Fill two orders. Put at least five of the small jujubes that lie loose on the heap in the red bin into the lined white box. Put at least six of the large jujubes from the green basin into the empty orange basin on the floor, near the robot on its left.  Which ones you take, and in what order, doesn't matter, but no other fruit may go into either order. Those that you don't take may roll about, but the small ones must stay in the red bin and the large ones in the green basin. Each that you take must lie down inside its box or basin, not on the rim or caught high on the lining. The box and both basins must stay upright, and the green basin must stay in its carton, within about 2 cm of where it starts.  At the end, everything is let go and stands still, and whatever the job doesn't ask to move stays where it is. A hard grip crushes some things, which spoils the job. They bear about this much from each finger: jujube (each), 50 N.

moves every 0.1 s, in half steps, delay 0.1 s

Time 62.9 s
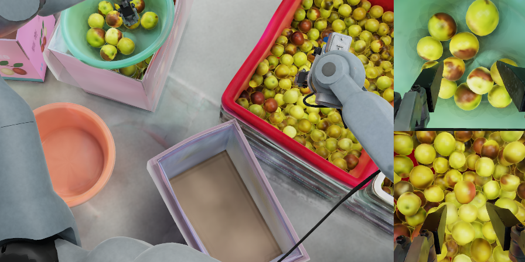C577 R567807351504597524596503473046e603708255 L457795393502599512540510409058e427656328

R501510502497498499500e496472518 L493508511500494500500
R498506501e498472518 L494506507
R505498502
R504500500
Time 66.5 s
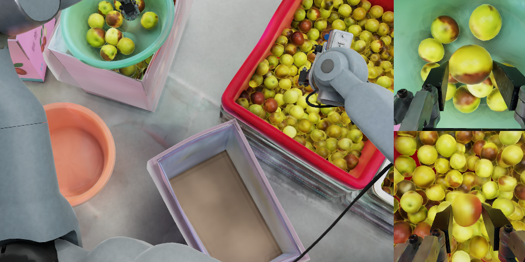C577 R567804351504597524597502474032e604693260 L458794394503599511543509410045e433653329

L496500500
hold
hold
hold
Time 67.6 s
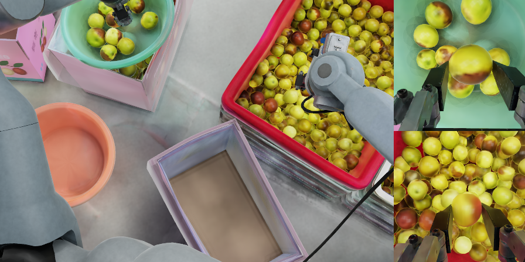C577 R563798346504597523597502474032e606689258 L454791388502599512543510410045e429646325

R456458463500492500500 L475476432e472450470
R455462459500492500500 L471476432
R449462459501492502500 L473478433500502500500
R449464459501492502500 L475480432
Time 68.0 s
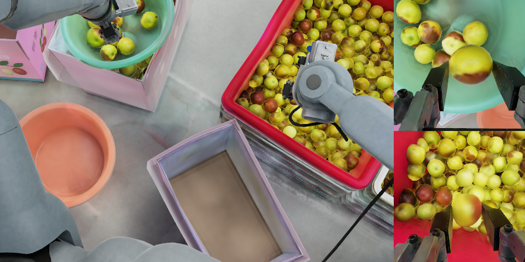C577 R554791338503597523598502479032e608683257 L448786375503599512543510410045e422637319

R448468457503492501500 L474482431499504498500
R446472458503492501500 L475482432
R445480454500492500500 L472486431
R443484455500492500500 L472488431499502498500
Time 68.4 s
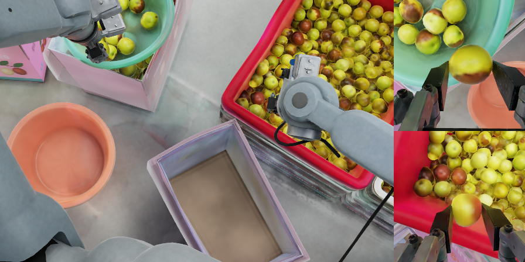C577 R545785330502597524598502483032e609681256 L443782362504599513541510409045e414631312

R442488453501492502500e499524498 L472490431
R444494452501492502500e499534498 L472496431
R440504448499494503500 L472500429501502497500
R441506451499492503500 L472502429
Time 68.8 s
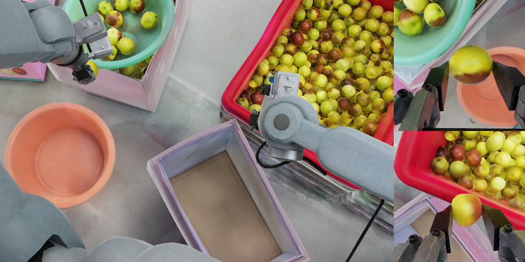C577 R536783322501597525599502487032e609684256 L438780351505599513540510409045e408626306

R446514452501492502500 L472512429
R450524450500492500500 L473520433e465506479
R450530446498492501500 L472524431497502499500e463512482
R457538452498492501500e485536510 L476536441
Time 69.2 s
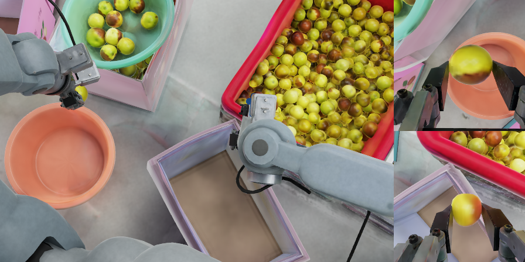C577 R524786312499597525600503492032e606688259 L431783337506599513539510408045e401626301

R462548454500492500500 L479548448499502498500
R463550456499494503500 L479552448
R468556461499494503500 L482558458
R475562467498492501500 L486566469500502500500
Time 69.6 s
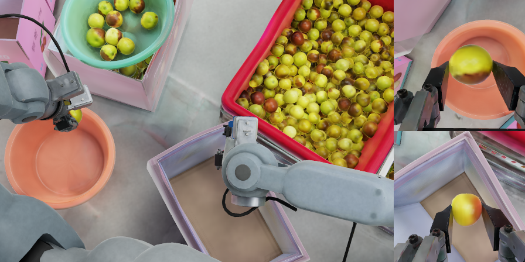C577 R517795304497597526600504496032e603695260 L427792327507599513538510408045e396632302

R477564466498492501500 L488568474
R482566475 L490568480e459574509
R485570478498494501500 L494572485499502498500e456582503
R489570481498494501500 L493570488
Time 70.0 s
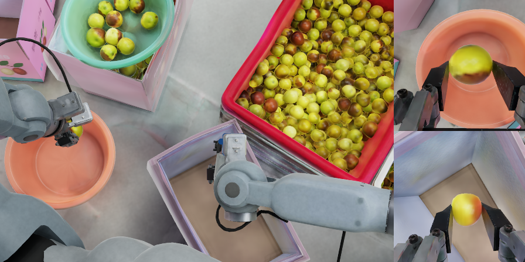C577 R513807299495597525600504501032e600703260 L426806322508599513537509407045e389646305

R492570484500494500500e491556482 L490570491
R493574486500494500500e489560476 L493572494502500499500
R491574482496494501500 L494572496
R496572489 L492572495500502500500
